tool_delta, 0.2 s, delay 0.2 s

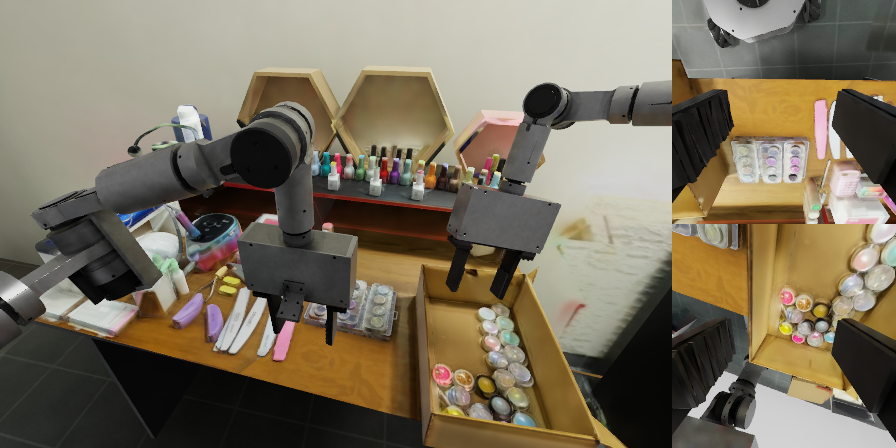R 237 379 401, -20 95 -25, 98 21 0, 72. L -47 387 321, 0 100 1, -97 0 24, 72. Base. Camera 580, 0 54 84, 100 0 0

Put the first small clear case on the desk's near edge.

R500500500500500500499 L500500500 B518493507
